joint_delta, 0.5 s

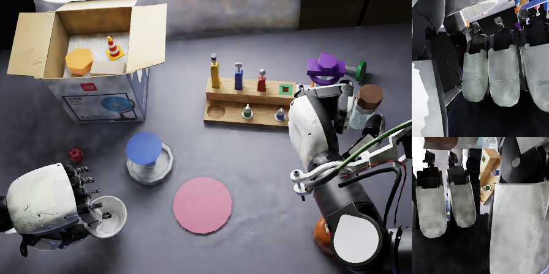R joints -37 -66 41 -111 -57 -28, 475 -191 145, 46 -53 -71, -75 -66 0, 26, tips 40 97 67, 43 45 73, 22 73 5, 37 71 -9, 48 71 -25. L joints 80 -54 74 28 -82 41, 330 232 43, -49 -53 -70, 51 -82 27, 2, tips 45 -84 65, 44 -55 68, 22 -72 11, 34 -72 -3, 47 -70 -18. Camera 136 -7 712, 47 7 -88, 1 -100 -8

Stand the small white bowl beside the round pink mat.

R500500500500500500491t500500500i500500500l500500500 L475520448536517515498t500500500i500500500
